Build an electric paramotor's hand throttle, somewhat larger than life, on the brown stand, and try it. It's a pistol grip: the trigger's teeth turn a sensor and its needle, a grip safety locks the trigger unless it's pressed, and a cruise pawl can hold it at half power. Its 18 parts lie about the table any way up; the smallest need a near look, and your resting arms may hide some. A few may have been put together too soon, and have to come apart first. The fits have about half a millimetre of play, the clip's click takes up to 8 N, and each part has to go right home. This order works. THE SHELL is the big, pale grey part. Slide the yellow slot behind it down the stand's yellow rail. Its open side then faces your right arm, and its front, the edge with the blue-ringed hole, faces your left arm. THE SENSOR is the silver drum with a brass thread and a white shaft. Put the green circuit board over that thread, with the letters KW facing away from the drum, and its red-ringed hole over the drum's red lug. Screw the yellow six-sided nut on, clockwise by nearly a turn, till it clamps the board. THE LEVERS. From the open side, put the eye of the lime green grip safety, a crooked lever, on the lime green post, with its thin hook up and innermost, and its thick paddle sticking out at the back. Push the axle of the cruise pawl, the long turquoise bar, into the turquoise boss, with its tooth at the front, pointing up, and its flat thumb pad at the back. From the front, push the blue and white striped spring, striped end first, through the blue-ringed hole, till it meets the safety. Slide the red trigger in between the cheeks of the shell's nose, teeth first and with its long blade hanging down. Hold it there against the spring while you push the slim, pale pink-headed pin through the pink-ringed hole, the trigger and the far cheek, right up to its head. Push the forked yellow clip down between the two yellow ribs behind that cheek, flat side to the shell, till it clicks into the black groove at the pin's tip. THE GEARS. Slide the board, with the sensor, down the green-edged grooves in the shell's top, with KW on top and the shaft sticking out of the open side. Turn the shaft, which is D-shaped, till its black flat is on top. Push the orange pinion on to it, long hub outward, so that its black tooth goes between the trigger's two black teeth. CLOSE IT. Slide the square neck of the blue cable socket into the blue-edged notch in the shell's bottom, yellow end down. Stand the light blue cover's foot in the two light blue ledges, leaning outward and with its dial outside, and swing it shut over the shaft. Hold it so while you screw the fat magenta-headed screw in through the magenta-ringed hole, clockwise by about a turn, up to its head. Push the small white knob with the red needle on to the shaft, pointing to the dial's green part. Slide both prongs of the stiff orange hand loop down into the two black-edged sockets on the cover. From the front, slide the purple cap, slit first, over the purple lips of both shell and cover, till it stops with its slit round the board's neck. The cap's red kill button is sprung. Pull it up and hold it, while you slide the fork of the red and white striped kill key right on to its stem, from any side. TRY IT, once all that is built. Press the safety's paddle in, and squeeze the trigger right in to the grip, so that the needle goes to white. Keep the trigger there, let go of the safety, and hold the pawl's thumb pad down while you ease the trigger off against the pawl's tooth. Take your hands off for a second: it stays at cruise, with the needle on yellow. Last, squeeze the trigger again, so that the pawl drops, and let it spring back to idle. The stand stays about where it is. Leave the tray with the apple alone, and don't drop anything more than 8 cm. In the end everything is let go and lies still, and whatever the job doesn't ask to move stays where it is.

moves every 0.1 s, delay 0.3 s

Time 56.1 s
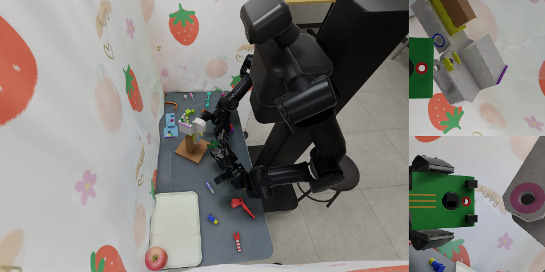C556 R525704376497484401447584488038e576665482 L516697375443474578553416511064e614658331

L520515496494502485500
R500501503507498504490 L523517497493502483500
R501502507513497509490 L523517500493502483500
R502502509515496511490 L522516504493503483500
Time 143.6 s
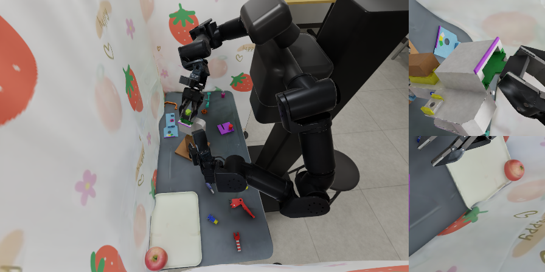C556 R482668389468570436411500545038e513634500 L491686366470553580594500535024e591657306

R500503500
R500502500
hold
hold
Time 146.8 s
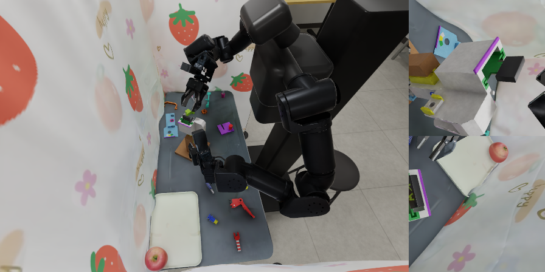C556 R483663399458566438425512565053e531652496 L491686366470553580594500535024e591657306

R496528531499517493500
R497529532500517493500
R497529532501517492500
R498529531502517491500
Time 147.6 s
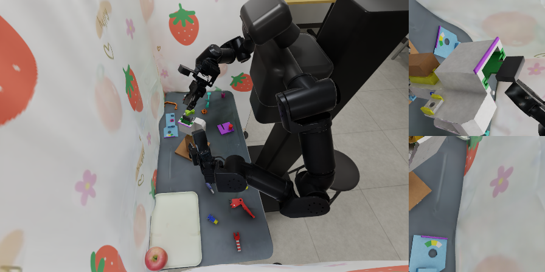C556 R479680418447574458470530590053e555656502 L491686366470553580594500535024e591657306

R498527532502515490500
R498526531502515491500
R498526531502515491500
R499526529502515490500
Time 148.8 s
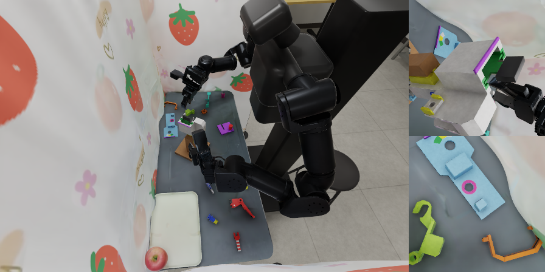C556 R475708447474596493548519586053e558661496 L491686366470553580594500535024e591657306

R498522522503509492500
R498517514501506495500
R501515509500502498500
R502515506501500499500
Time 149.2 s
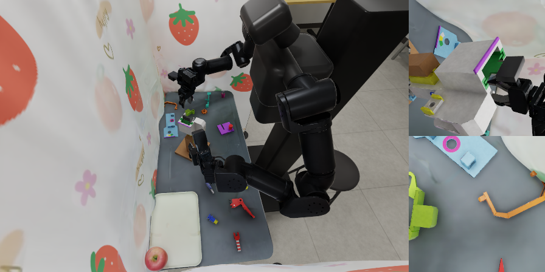C556 R473717456491600499567507574053e553660496 L491686366470553580594500535024e591657306

R502514502e500498504
R501512500499499501500e499495507
R501510502
R500509498498497501500
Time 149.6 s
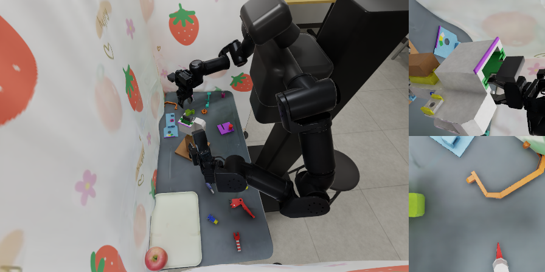C556 R473722459498600501573501569053e549659497 L491686366470553580594500535024e591657306

R501509496498498501500
R500509495498498502500e500500501
R501507493498497502500e500497504
R500503497499496503500
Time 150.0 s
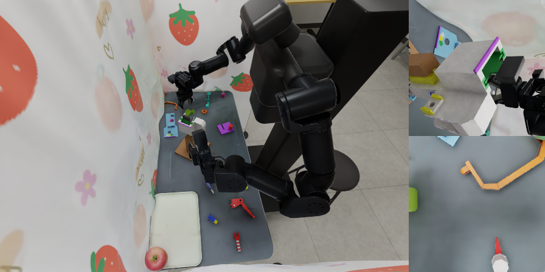C556 R473725462501600503574498567053e546656500 L491686366470553580594500535024e591657306

R499501492497495503500
R500501491497495503500
R499501491497496503500
R500501491497496503500
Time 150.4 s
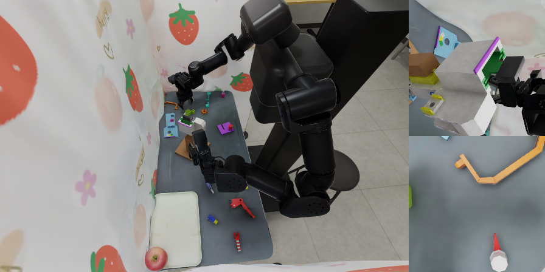C556 R473727463502600504575496565053e544654502 L491686366470553580594500535024e591657306

R501502492497497502500
R501501496498498501500
hold
hold
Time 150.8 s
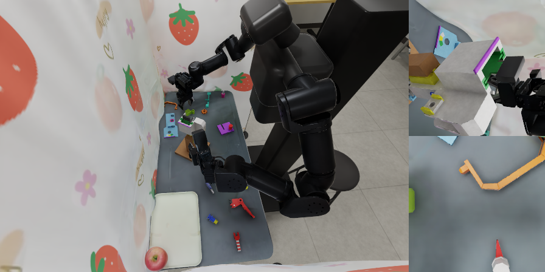C556 R473727461500600502574499567053e545655501 L491686366470553580594500535024e591657306

hold
hold
hold
hold
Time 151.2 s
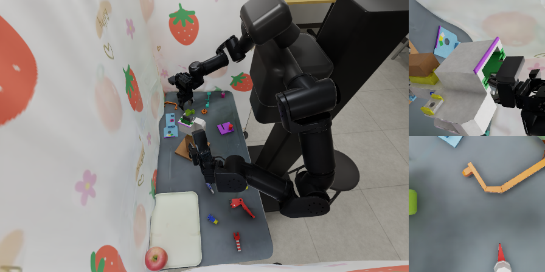C556 R473727461500600501573500568053e546655501 L491686366470553580594500535024e591657306

hold
hold
hold
hold
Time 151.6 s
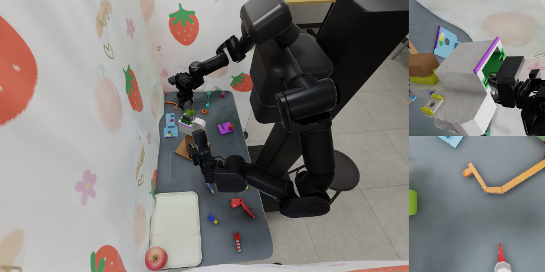C556 R473727460499600500573500568053e546655501 L491686366470553580594500535024e591657306

R500507500
R500513500
R501511500499500499500
R500508499e493495505
R499507500e492493506
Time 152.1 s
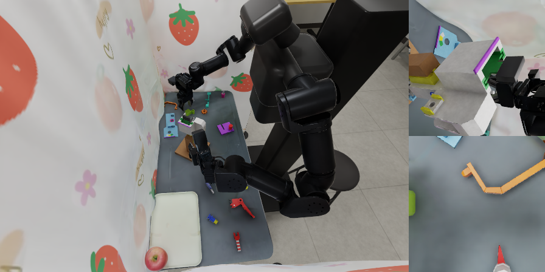C556 R473729461499600500573500568053e546655501 L491686366470553580594500535024e591657306

R499507503
R499506502
R500506501
R500506500
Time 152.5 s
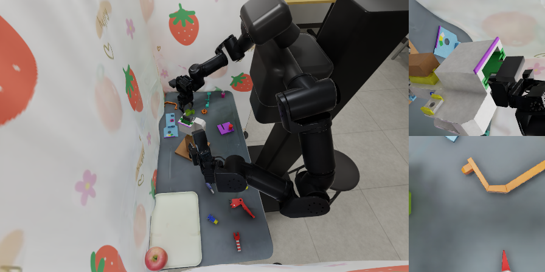C556 R473733460500600499573501568053e544655501 L491686366470553580594500535024e591657306

R500506500e493495503
R499503500e493495504
R498500503
R498499501
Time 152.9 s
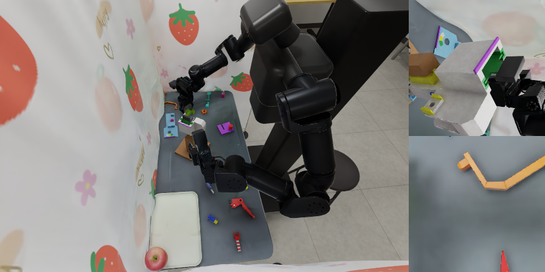C556 R474736460500600499573501568053e544655501 L491686366470553580594500535024e591657306

hold
R500500501501501500460
R500500501501501500460
R500499500500500500460
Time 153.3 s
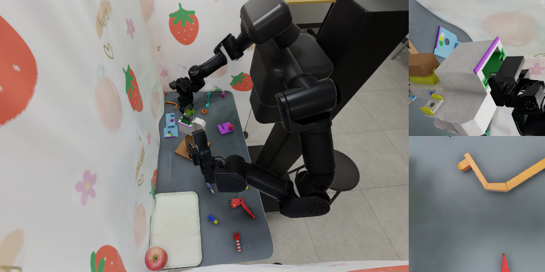C556 R473736460500600499573501568053e543654502 L491686366470553580594500535024e591657306

R500500500500500500472
R500500500500500500472
R500500500500500500472
hold
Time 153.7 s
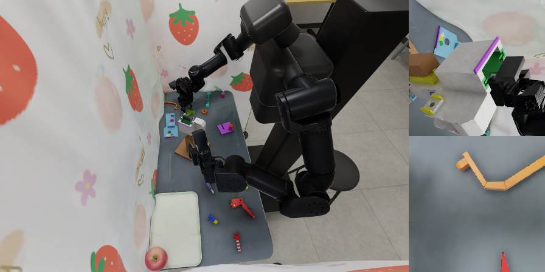C556 R473736460500600500573500568030e543654501 L491686366470553580594500535024e591657306

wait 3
Re507509490
Re513517480
R502501498e516521474
R502502500
R502502501
R502501504
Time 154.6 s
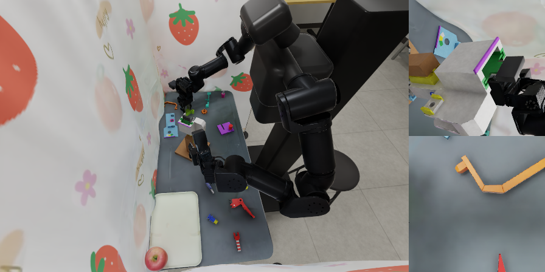C556 R473736460499600500573501569030e545657498 L491686366470553580594500535024e591657306

R502501504
R502501502
hold
hold
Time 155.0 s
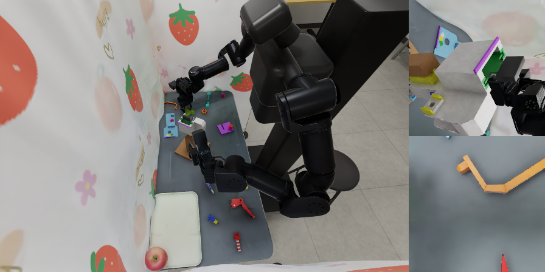C556 R473736460500600499573501568030e547659495 L491686366470553580594500535024e591657306

R501485498499499501490 L502509503496495503500
R502470496497499503490 L505519507491490506500
R500475497498499504490 L510516510494494504500
R504485491495498507490e512491519 L511517511494494504500
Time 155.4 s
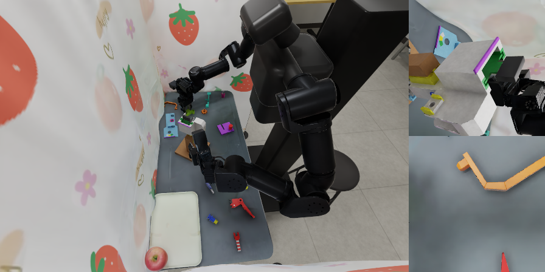C556 R474735460500600499573501568030e548660495 L491687366467553578593502537024e592657306

R508487481490496512490e520489522 L507523509490490508500
R513489480489494513490 L513526515490490508500
R516492478489494512490 L514526515490491508500
R515493477489495512490 L514526515490492510500
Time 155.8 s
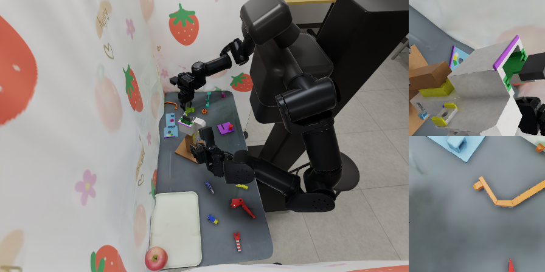C556 R473726455490599491571514569030e553658499 L491694368452559565586517548024e600656310

R515494476488495512490 L514527514490493510500
R515495476488495512490 L515529514490494509500
R515495477488496512490 L513528514490494511500
R516496476487496511490 L513528514490495511500
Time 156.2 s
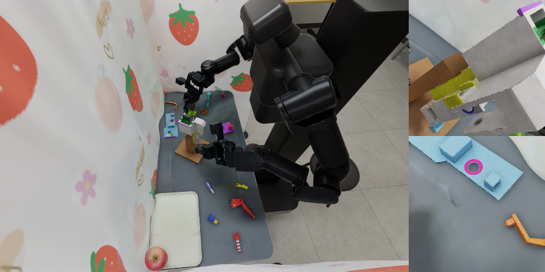C556 R477721445472592472560539569030e563655504 L494703372433559546573540555024e608656316

R516496475487495510490 L513529514490496511500
R515496475487495510490 L509519509494498506500
R514495474487495511490 L506510506
R515496474487495510490
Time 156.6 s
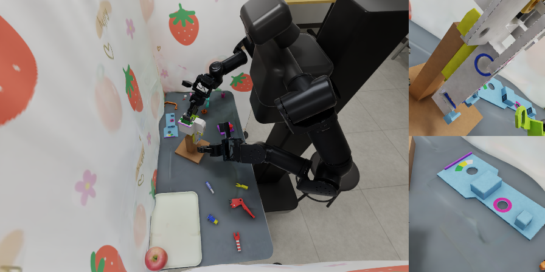C556 R482719435459578453546562563030e572654505 L497713376419551530558561553024e613656322

R515496474486495509490
R513495474486495509490
R513494474486495509490
R511490474485495509490
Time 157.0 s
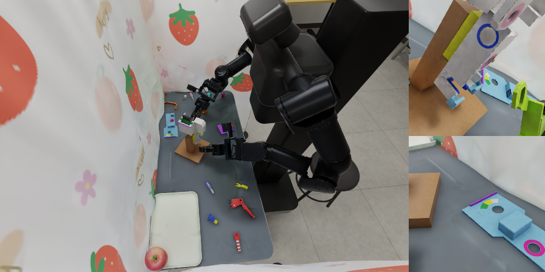C556 R487715424451559436530581551030e578653505 L499717378418549528556564552024e613656324

R509488475485495509490
R499483488485495509490
R491478499485495509490
R483479507486496509490
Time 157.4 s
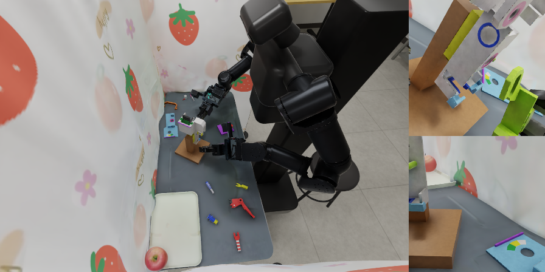C556 R491711413450536421514593533030e579655502 L499717378418550528556564552024e613656324

R482483508487496508490
R485489507492498505490
R489495498496499503490
R492497491497499502490
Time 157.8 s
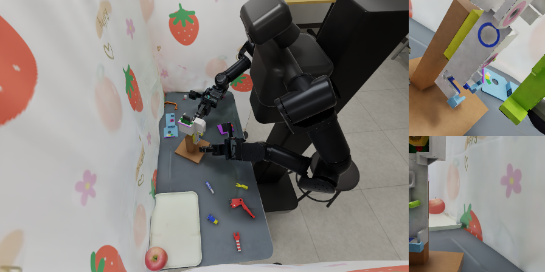C556 R488703412452510413500599511030e575656502 L499717378418550528556564552024e613656324

R492497489
R493497491498499501490
R495497492
R495498493
